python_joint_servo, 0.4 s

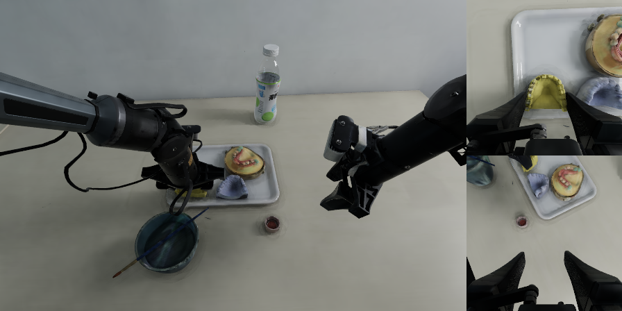R joints 3 86 -40 36 43 -87, 261 -201 100, 19 40 -89, 90 -43 0, 67. L joints -39 114 -64 17 32 -50, 331 79 35, 32 -1 -95, -5 -100 0, 67. Camera -7 -18 464, 71 0 -71, -2 -100 -2
right.servo_j([0.051, 1.503, -0.690, 0.621, 0.744, -1.511])
right.gripper.move(0.067)
left.servo_j([-0.675, 1.994, -1.115, 0.292, 0.560, -0.875])
left.gripper.move(0.067)

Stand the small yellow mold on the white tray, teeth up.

right.gripper.move(0.066)
left.servo_j([-0.676, 2.033, -1.095, 0.298, 0.514, -0.885])
left.gripper.move(0.055)
